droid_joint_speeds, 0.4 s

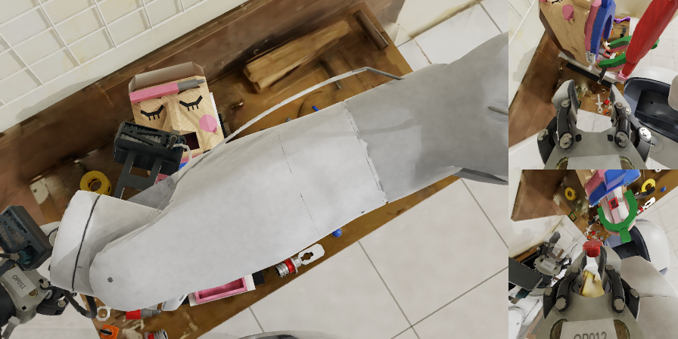R joints 7 -89 -16 -99 154 50 -65, 318 94 355, 21 6 -98, -44 -89 -15, 20. L joints 39 -19 11 -106 40 -13 11, 347 187 260, 39 -74 -54, -88 -48 2, 58. Camera 175 1 1114, 25 -6 -97, -25 -97 0

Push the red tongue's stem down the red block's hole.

[0.12, 0.08, -0.22, -0.14, -0.56, 0.24, 0.37, 0.94, -0.14, -0.45, -0.05, 0.65, -0.13, -0.56, -0.05, 0.54]
